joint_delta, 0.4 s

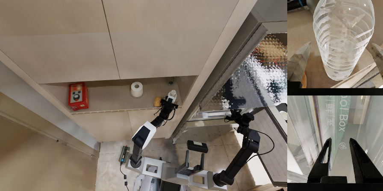R joints -16 123 -67 -46 29 -97, 555 -397 202, 94 25 -25, 25 6 97, 29. L joints -29 96 -66 -22 17 0, 448 140 352, 94 -22 -26, -22 -97 0, 100. Camera -123 249 1311, 50 10 -86, 19 -98 0

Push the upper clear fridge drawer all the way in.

R481490557447519498501 L476425556521527497501
